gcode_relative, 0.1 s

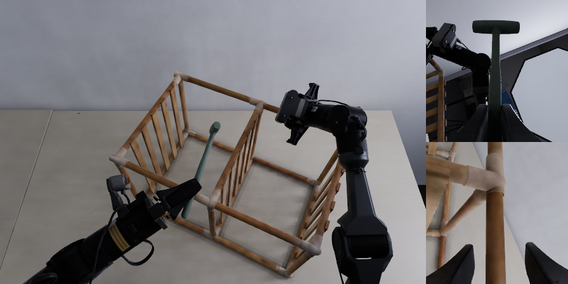R 509 -167 344, 58 42 -70, 81 -32 49, 43. L 188 47 539, 63 -78 9, -34 -17 93, 12. Camera -33 -13 1056, 52 5 -85, 7 -100 -1

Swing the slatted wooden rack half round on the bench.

T1 G91 G1 X-9.3 Y-2.5 Z10.8 A1.8 B0.4 C-2.7 S44.1
T2 G91 G1 X0.0 Y0.0 Z0.0 A0.0 B0.0 C0.0 S0.0
